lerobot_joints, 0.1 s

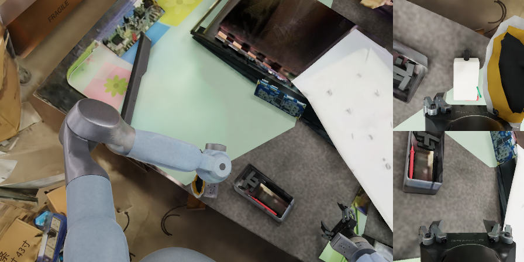R joints 20 37 -101 97 33 -12 7, 489 -176 421, 50 37 -78, 86 -10 50, 76. L joints -4 -45 77 -96 42 6 57, 424 220 362, 23 11 -97, -42 91 0, 75. Camera 100 73 1669, 29 19 -94, 56 -83 0
{"right_j1.pos": 20.0, "right_j2.pos": 37.3, "right_j3.pos": -100.5, "right_j4.pos": 97.5, "right_j5.pos": 32.6, "right_j6.pos": -11.5, "right_j7.pos": 6.6, "right_grip.pos": 74, "left_j1.pos": -3.7, "left_j2.pos": -44.6, "left_j3.pos": 77.1, "left_j4.pos": -96.2, "left_j5.pos": 41.7, "left_j6.pos": 6.2, "left_j7.pos": 57.4, "left_grip.pos": 73}

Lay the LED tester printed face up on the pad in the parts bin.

{"right_j1.pos": 20.0, "right_j2.pos": 37.3, "right_j3.pos": -100.5, "right_j4.pos": 97.5, "right_j5.pos": 32.6, "right_j6.pos": -11.5, "right_j7.pos": 6.6, "right_grip.pos": 73, "left_j1.pos": -3.2, "left_j2.pos": -45.2, "left_j3.pos": 77.1, "left_j4.pos": -94.9, "left_j5.pos": 41.7, "left_j6.pos": 5.9, "left_j7.pos": 56.6, "left_grip.pos": 74}
